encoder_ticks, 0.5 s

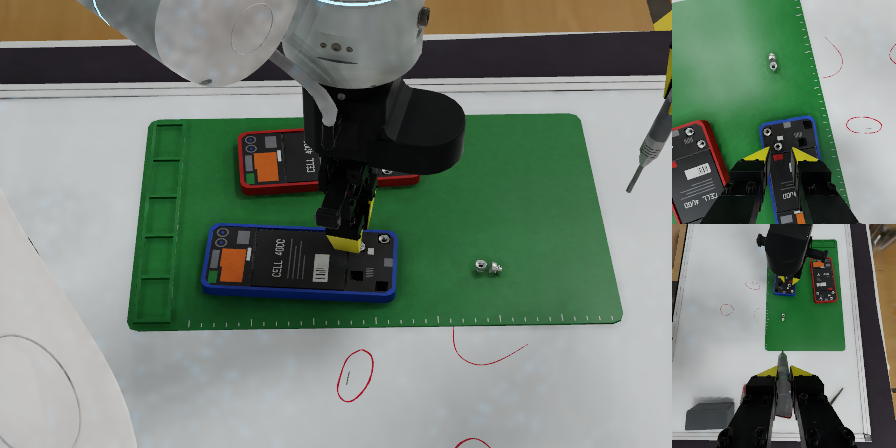R joints -118 72 -20 106 -54 36 14, 719 -234 199, -2 21 -98, 100 1 -2, 14. L joints 141 31 7 96 59 51 -32, 735 -3 50, 0 0 -100, -97 26 0, 24. Camera -4 29 846, 68 -1 -73, -2 -100 0
702,2867,1822,3250,1434,2457,2209,14,3652,2403,2128,3139,2716,2626,1687,24

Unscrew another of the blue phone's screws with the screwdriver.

702,2869,1822,3250,1435,2457,2208,0,3654,2395,2130,3135,2717,2634,1688,24
